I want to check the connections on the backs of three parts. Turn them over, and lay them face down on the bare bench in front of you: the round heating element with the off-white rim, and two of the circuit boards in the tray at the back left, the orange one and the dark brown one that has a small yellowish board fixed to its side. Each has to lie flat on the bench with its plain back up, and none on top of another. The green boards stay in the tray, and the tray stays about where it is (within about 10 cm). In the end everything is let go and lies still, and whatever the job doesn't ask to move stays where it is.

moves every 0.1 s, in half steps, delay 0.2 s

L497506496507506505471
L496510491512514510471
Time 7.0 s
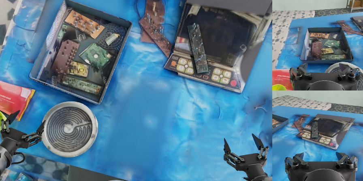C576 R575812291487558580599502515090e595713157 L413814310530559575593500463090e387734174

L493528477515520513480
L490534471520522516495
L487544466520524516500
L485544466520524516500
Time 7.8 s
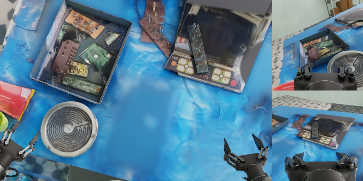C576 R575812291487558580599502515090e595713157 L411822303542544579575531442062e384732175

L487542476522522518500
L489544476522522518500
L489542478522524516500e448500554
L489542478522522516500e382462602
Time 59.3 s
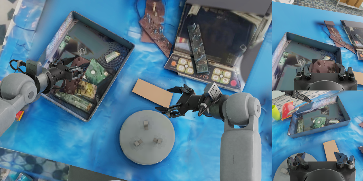C576 R516831325432569524554526580083e560772216 L450828359551567554585467460065e367740253

R506486478494506511500 L534480468499498484490
R506486480494506511500e528488478 L533480471499498484490
R503478473493508516500e535486470 L541476463498496480490
R513484463489508515500 L553474450497496476490
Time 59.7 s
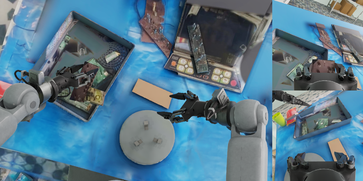C576 R518828320427564524556535575083e562771211 L458823352559560554581455462065e365740249

R509492474494506509500 L534482468499498484490
R506486478494506511500 L534484468499498484490
R500478471491508516500e524486468 L543476462497496478490
R501476467490510519500e531482461 L555476448495498475490
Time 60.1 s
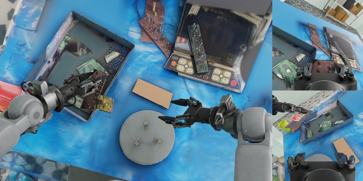C576 R518823314421557525555546570083e567769205 L466819344566551555574443465065e365741244

R506482460489510517500 L553476450496496472490
R502480461488510519500 L551476453498494472490
R500480469490510519500e519482465 L544484456497496476490
R496478472490510520500e523480465 L544482458497496474490e521524463
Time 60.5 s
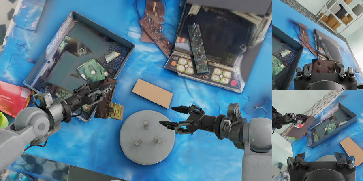C576 R518819309417549527553556564083e570767199 L475814337572542556565431468065e366743239

R496480462486510521500 L548478455495496468490e526530458
R499488474489508515500 L534488466495496476490
R492484479490510519500e510484469 L527492472496494478490
R485474479489514525500e511482465 L534484468496494470490
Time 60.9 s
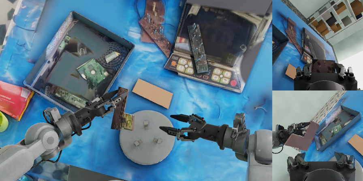C576 R517813302412538530548570554083e572764192 L486810326578527557549418472065e370748231

R491494475491508514500 L527494472496498478490
R487494484491508514500 L519500476496496478490
R480486494490510520500e501494485 L522492477496494472490
R483490495491508518500e512488487 L522500477496496480490
